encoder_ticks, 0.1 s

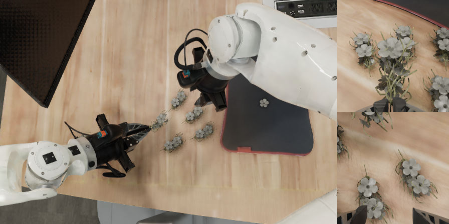R joints 0 -29 -20 -105 27 12 60, 344 -151 99, -14 40 -91, 94 33 0, 33. L joints 44 -30 7 -133 -56 22 24, 267 -17 74, 40 -66 -64, -85 -52 0, 3. Camera 120 -205 842, 24 16 -96, -1 -99 -17
2048,1722,1823,856,2353,2186,2727,33,2551,1707,2125,534,1409,2298,2323,3

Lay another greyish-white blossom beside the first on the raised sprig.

2039,1725,1816,923,2343,2125,2743,34,2551,1707,2125,534,1409,2298,2323,0
